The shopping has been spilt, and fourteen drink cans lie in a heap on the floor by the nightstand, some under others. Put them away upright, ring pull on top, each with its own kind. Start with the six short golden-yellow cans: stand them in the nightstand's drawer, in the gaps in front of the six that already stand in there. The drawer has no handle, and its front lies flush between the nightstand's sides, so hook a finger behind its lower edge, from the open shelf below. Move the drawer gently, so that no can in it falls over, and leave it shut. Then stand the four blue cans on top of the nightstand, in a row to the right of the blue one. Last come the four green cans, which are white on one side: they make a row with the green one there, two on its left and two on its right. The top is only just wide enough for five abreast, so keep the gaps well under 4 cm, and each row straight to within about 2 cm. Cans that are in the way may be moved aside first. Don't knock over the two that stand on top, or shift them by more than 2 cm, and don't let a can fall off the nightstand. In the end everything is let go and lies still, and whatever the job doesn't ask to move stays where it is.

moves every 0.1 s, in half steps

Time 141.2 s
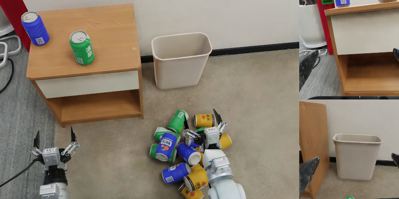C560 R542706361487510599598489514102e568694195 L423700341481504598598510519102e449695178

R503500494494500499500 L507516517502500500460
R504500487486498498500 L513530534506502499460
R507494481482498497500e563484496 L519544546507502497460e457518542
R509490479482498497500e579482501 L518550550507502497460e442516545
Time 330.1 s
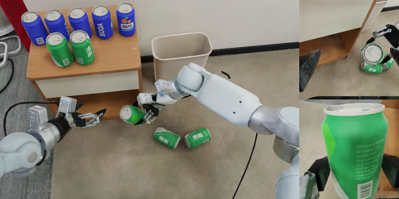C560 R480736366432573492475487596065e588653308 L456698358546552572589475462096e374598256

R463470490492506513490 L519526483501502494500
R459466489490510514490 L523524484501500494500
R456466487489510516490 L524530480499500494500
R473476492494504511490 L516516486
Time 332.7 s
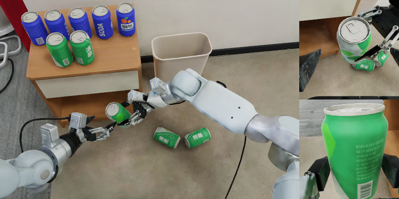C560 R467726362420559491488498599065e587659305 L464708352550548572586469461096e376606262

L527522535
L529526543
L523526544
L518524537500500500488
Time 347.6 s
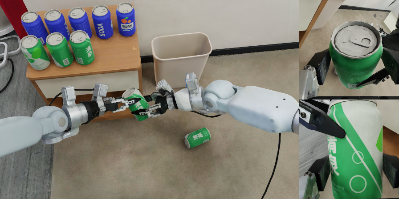C560 R484710365410542510524531592065e608633302 L488700367578539549561437452066e387612278

L502500500500500500460
L502500500500500500460
L500502500500500500460
R502500498500500500537 L500502500
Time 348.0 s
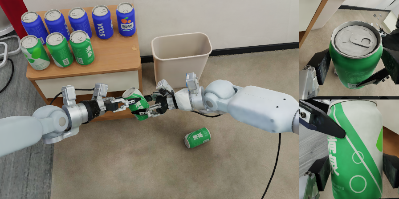C560 R484710365410542510524531592066e608633302 L488700368578539549561437452066e387612278

R504498499500500500538
R527496494500500500533 L491486507
R554500491498500498515 L483468515
R571504489 L478450523504492503490
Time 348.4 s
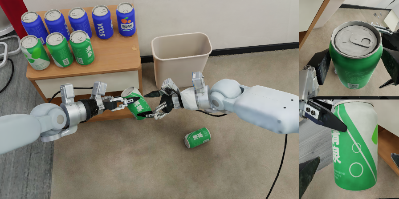C560 R490707364409541510524531592101e612632300 L486699369577541549563438453066e387610277

R571506485499498496500 L480444523503486507490
R569526489502492486493 L491438517503484509490
R566544495506488479493e512496490 L496438513504482513490
R560556504508486475494e500500500 L498436512506482513490
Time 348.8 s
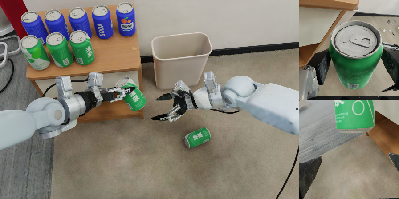C560 R501711362413549505519525595095e615629297 L483690373566547559574444462066e385602274

R557560509508486473500 L500434510506482513490e491462480
R556564507509486471500 L498436512504480513490
R556562507509484471500 L500432514504480513490
R558564505507484471500 L502432514506482513490
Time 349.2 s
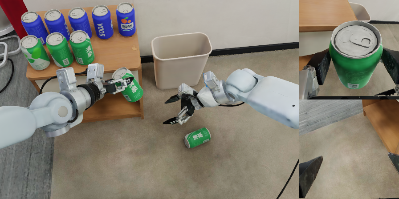C560 R511722363423564499511515598094e613628299 L481680376551552569584453473066e385595271

R556562507507484471500 L502434514506482513490
R556562507509484471500 L500436514506480515490
R558562505509484471500 L500436514506480515490
R558562503508484473500e484506512 L499436518506480515490
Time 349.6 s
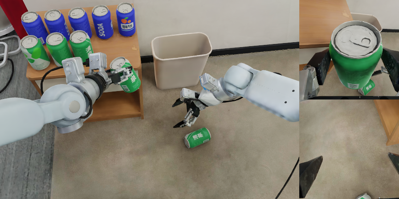C560 R521733364438578495500507600094e608627303 L480670379533556576592464487066e390586272

R558562505508484473500e484510512 L494442523506480515490
R554562505507484473500 L491446529506480515490
R552562503507484471500 L487452532505478517490
R557562501509484471500 L480458537507478517490e534490526
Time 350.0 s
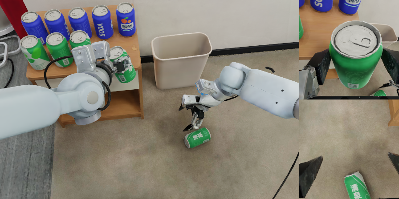C560 R530744365454588494488501599094e604627306 L477663383513558581597476501066e398580277

R560560506509484471500 L479462541508478515490e534500528
R560560504509484471500 L476474545506476515490
R558560505509484471500 L476478547506478515490
R558560503509484471500 L472482550506478515490
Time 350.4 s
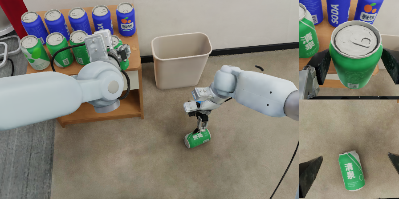C560 R540755366472596495476497597094e600628309 L472659391494556583598487516066e406579283

R558560503509484471500e480518511 L465488551504478515490e539518535
R557556501508484473500e483520507 L468492545504480515490e531528533
R545550499506488479500 L473494540504482511490
R537540498505490483500 L482492534505486509490
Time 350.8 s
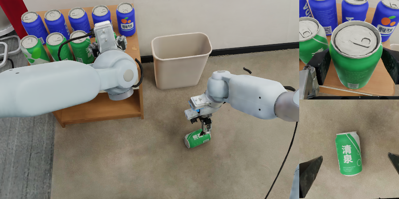C560 R548763368488599499465496593094e596630311 L466659399478554581596496529066e413582289

R529528497502496488500 L488490522503492505490
R529524497502496490500 L487492518501494504490e502520511
R529526499502496488500 L485494518501492506490e500526512
R529526497502496488500 L489496518503492505490
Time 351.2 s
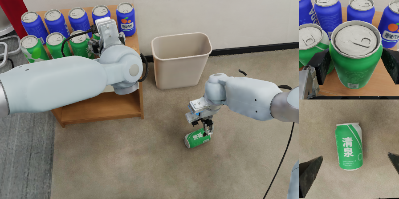C560 R551767368494600501461497592094e594631312 L464659402471552580594500534066e416585291

R523522496502496490500 L491494515504494503490
R525520496501496492500 L492492513504496503490
R523522498501498492500 L488492514503496505490
R525522498502498490500 L490492514501494504490
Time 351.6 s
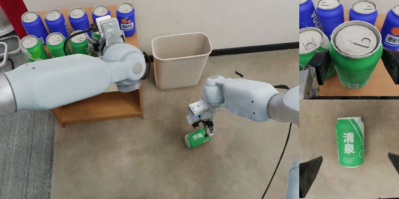C560 R553769368498600502458497591094e592631313 L463659404468551580593502536066e418586293

R523520498501498492500 L490492513501494504490e503516509
R519514495 L494492509e497516506
R515510494 L497496506
R513508496 L493494505
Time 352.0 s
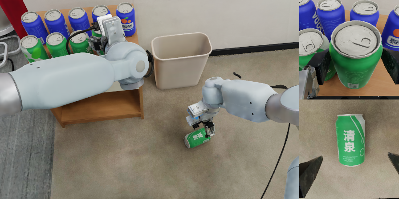C560 R554771368500600503457498590094e591632313 L463659405466551579593503538066e418588294

R513508496 L493492505
R513508496 L493492505
R513508496 L497494504
R511506498 L498496502
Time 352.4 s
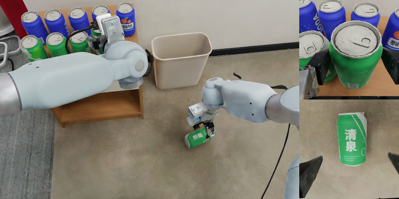C560 R555771368500600502457498590094e591632313 L462659406466550579592503538066e418588294

R508504499
R504502499
hold
hold
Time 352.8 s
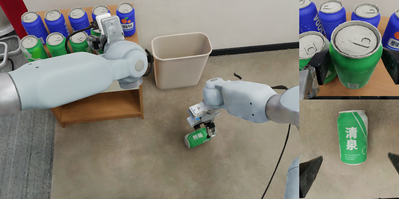C560 R556772368501600502458498591094e591633313 L462659406466550579592503538066e418589294

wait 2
R498524500500500500494 L502508498
R496548499500500500494 L504516499
R494562497500500500495 L504524499
R496562499 L507528497
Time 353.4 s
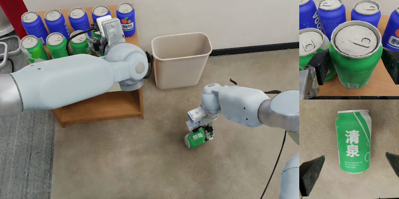C560 R556781368501600503457498590089e588639313 L462661406466550579592503538066e418590294

R498556502 L504526499
R498548502 L504524501e495524505
R498538502 L504520501e493524505
R496530501 L500518498
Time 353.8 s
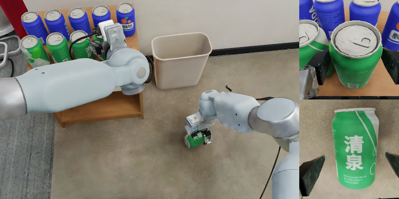C560 R556790367501600503457498590089e583646313 L463664405466550580592503538066e418593295

R495524503 L498514500
R495520503 L500510500
R497516504 L500510500
R495514503 L500510500
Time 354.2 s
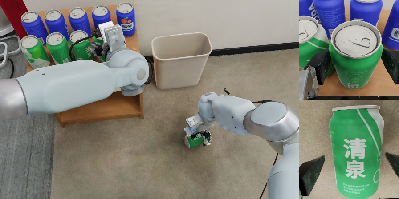C560 R556794367501600503457498590089e580650312 L463666405466550579592503538066e418594296

R495514503 L500510500
R493512503 L502510502
R496510501500502500460 L502506502500500498516
R493508503500502500460 L504504501500502498516e494512501
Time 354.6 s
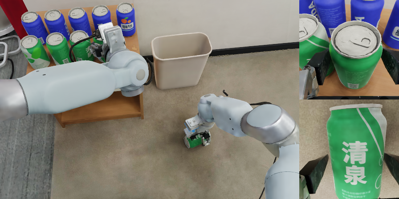C560 R556796367502600503458498591072e579652312 L462666406466550580592502538071e418595296

R493504503500502500460 L504504501500502500514e494512501
R496500501500500502460e505508495 L501514494498500500505
R496500499500500502460e507506495 L503514494
R496502499500502502460 L503508496
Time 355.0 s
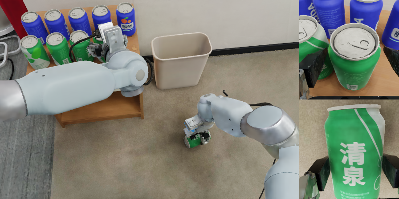C560 R556796368501600503458498591065e579653311 L463666406466550580592502538080e417596296

L502506498
L502504498
hold
hold
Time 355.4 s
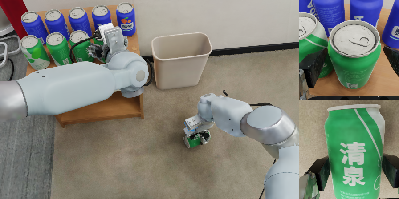C560 R556796368501600503458498591065e579652311 L463667406466550580592502538081e417596296

R496476499 L506484487
R496452499 L513468472
R495428505 L518452462
R494420511 L517448460
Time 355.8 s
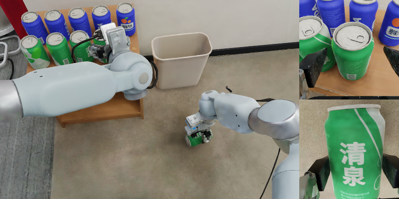C560 R556788367502600502459499591065e585646312 L465661400466550580592503538081e416592294

R489420506 L520456455499502496515
R487420506501500504490 L524464451499504494515
R479422507498504510490e542460491 L528496456496508489511
R472422508496508512490e538468488 L533526459494512485500e474490484
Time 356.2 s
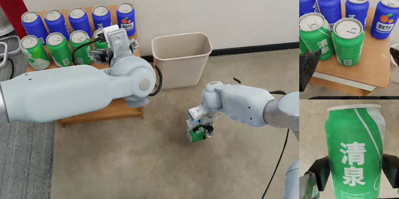C560 R555774366499600500461499592065e592636312 L471658391472553580594498534095e413589291

R458426509495512517490 L528546464493514483500e470502485
R447428512494516521490 L526550468493514483500
R445436511494518525490 L523554469491512482500
R441440511492520527490 L528556468491514482500
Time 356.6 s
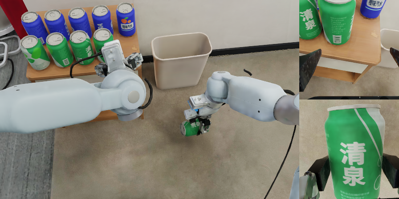C560 R545763366484599495473500596065e597633310 L477667385487560579596488525095e407592289

R438442508491522529490 L527554470493514481500
R440442510491522529490 L525556470491512480500
R442446507489522529490 L526556468491512482500
R440448506489522529490 L528554468493514483500
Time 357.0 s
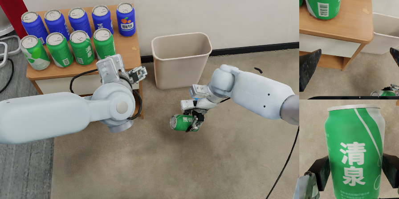C560 R533753366464593491488505599065e601634308 L483677379503565576596476517095e400599287

R442448509490524527490 L526556468493514483500
R444448507490524527490e521520481 L523556469491514482500
R440446504491522529490e522524479 L523556469491512482500
R437444502491522531490 L523556469491512482500
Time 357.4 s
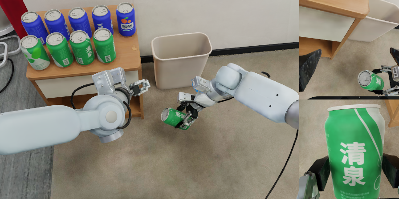C560 R522744366446584492504512599065e604637304 L488687373519567572593465509095e395606284

R439444504491522531490 L526558468491514482500
R439446504489522531490 L523558469493512483500
R463464504495512517490 L511536482496506489500
R467468505495510515490 L509532483495506491500
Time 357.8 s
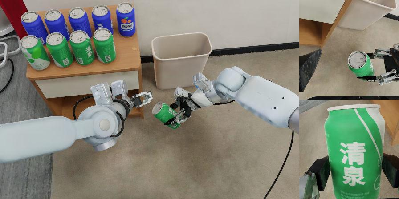C560 R513736366432573495514520597065e606640302 L493696367531568567590456503095e391612282

R463462506495514517490 L515528484496508489500
R463460504495514517490 L511536484493508491500
R477472502498506512490 L503524492497504495500
R479474505498504510490 L501518496499502496500
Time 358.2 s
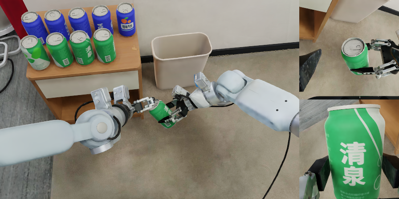C560 R508732366426567497519525595065e608641300 L496701364538568563587451500095e390616281

R479474507498506512490 L503516492497504493500
R479472507498508512490 L501518492497502493500
R481476503500506510490 L501516496499502496500
R483476503501504508490 L503514496499502496500e502496502
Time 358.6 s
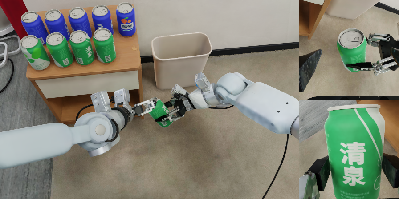C560 R504730366422563500522529593065e609642299 L497704363542567561585447499095e389618280

R483476505499504508490 L501514496499502496500e502492502
R483476505499504508490 L501512496498502498500
R485478506501504508490 L503510496498502498500
R489480504501502506490e503510492 L502504498
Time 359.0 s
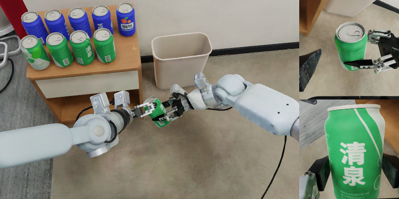C560 R502728366420560501524531592065e609643298 L498706362544566560584446498095e389617281

R495484505 L500504500
R495484505
R497486506
R497486506
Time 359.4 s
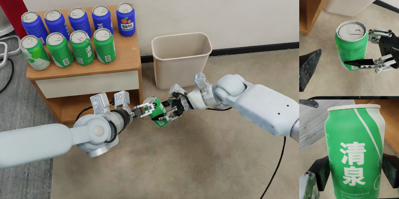C560 R502727366419559501524531592065e609644298 L498706362545566560584446498095e389617281

R497490506
R497494504
R500496502
hold
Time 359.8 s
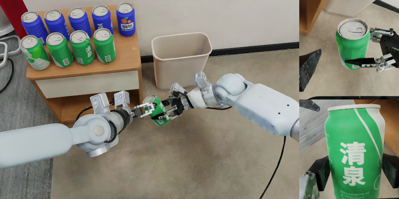C560 R502726367419559501524531592065e609644298 L498706362545567560584445498095e390618281

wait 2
L512518514
L522534528498500498500
L525540534
L520538538e541510533
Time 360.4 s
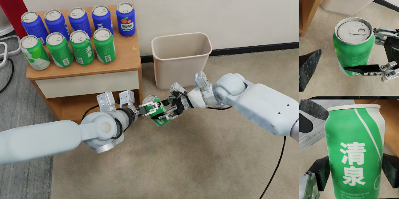C560 R502726367419559501524531592065e609644298 L502712367546567559583444498095e395621285

L519530532500500500488e540502531
L512526528500500502488
L505514521500498502460
L504508511500500500460
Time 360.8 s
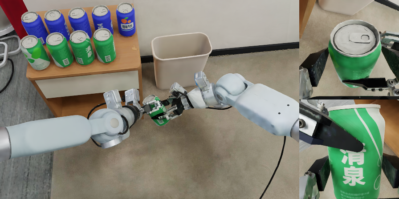C560 R502726367419559501524531592065e609644298 L505717371546567558583445499070e400622289

L501502506500500500460
L499500504500500500460
R496498497 L498498502502498500460
R496498497 L498498502502498500460
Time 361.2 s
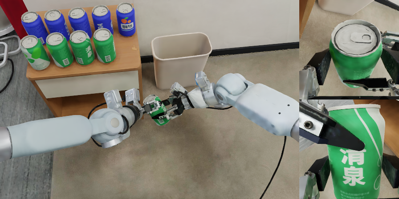C560 R502726367419559502524531592065e609644297 L505717371546567559583445498065e400622290

R498498498500500500538
R500496498500500500538
R515494496500500500534 L488478512e498476500
R533498497500500498515 L478454523e489464494
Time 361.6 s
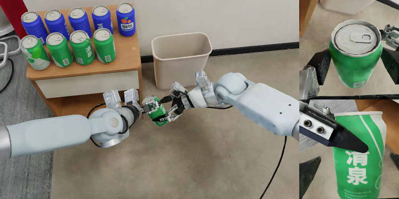C560 R502724366418558501523531592100e610643297 L504716371545568558584445499065e400620289

R545496499 L479430529507498507490
R545494497 L484424526508494511490
R547496496 L501416518510494512490
R547496496 L503414517512494512490
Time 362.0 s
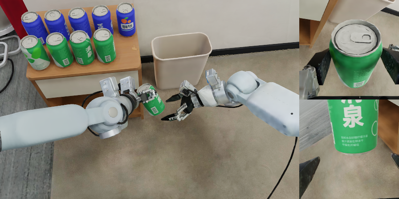C560 R510721366418558501523530593101e615641294 L500703376536569563588453501065e400611289

R545494495 L504416515512494514490e506470501
R545492495 L502416514510492514490e508474501
R543490495 L504416515510492512490
R543488495 L503414517512494514490
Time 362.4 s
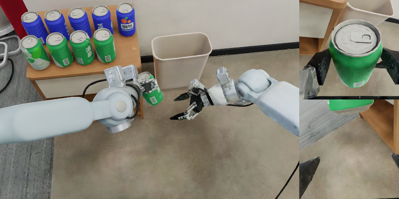C560 R518717365418558501523530593101e619638291 L499690378525568569593463504065e402605290

R543486497 L501416516512494514490
R543486497 L501416518512492514490e517468505
R543486497e518496477 L501418518510492514490e517472505
R543486497e518496477 L503418517510494514490
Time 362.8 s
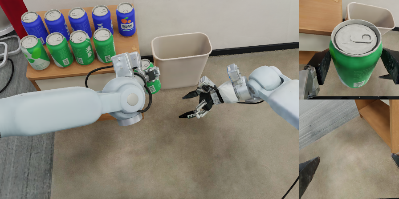C560 R525713364418558501522530593101e622636287 L498676381513566574596473507065e407598291

R541486497 L496418524512494514490
R543488495 L489420529514492516490
R543486497 L481430539513490518490
R543484499 L478438549513490518490e529486511
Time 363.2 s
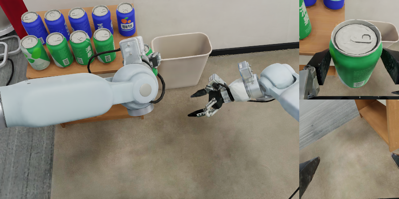C560 R532708363418558501522530593101e625634284 L495663386501562579598484511065e413590292

R543486499 L466456559513490518490e524500512
R543484499 L465472563512490516490
R541488499 L466488559510490516490
R536490500 L467492551508492513490
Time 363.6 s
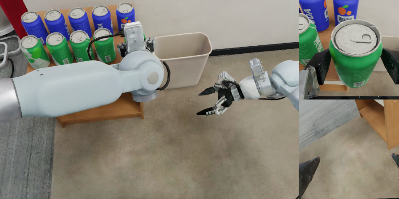C560 R538704362418558501522530593101e627631281 L489659397489556582599495516065e418590294

R530494501 L471494542507494509490
R522500504 L484494526503496505490e501518506
R520502503 L488494522503498505490e501522508
R522502502 L489494520503498505490
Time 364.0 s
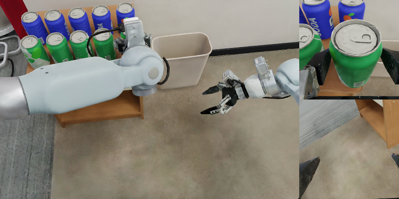C560 R541702362418558501522530593101e628631280 L486659403485554583598499518065e419593296

R522502502 L484494524505496505490
R520504503 L489494518503496505490
R518504501 L491496517
R518502503 L489492516504498503490e499518504
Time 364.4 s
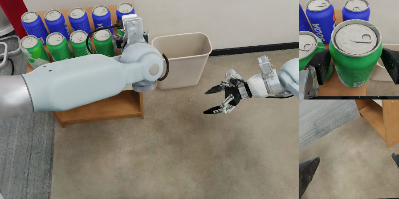C560 R543701362418558501522530593101e629630279 L484659406482552584598501520065e421594297

R518502503 L489494516506498503490e497520506
R516504503 L490496513504498503490
R516506503 L492494509
R512508502 L497492506
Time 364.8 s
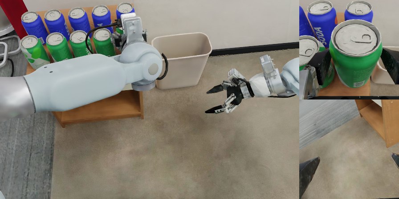C560 R544700362418558501522530593101e629630279 L482659408481551584598502521065e420596297

R510508502 L499494504
R510508502 L499494504
R510508502 L500496502
R508508501
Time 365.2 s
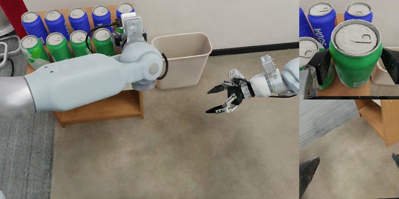C560 R545700362419558501523530593101e629630278 L482659408481550584598502521065e421596297

R506506501
R502506500
R502504498
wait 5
L500518500
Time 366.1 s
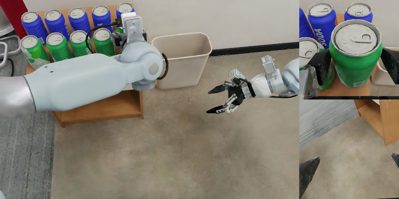C560 R546701362419559501523530592101e629630278 L482658408481550585598502521065e421596297

L502536498
L503550496
L503546496
L500528500e497532506
